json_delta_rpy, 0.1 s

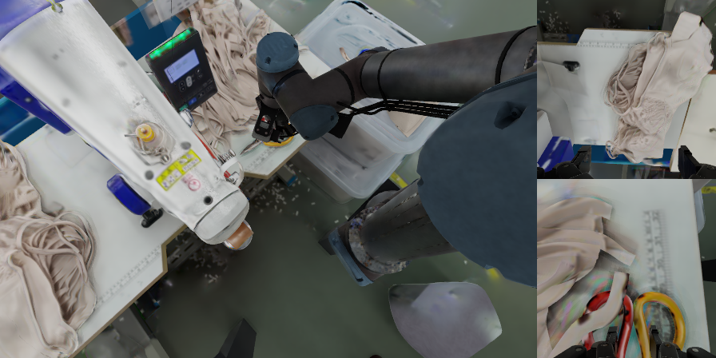R 391 -257 14, 0 -1 -100, -99 10 0, 35. L 375 362 418, 48 0 -88, -2 100 -1, 88. Camera 144 8 751, 20 -20 -96, -69 -72 0

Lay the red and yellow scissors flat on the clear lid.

{"right": {"position": {"x": -3.2, "y": 3.7, "z": 0.7}, "grip": 0.00}}
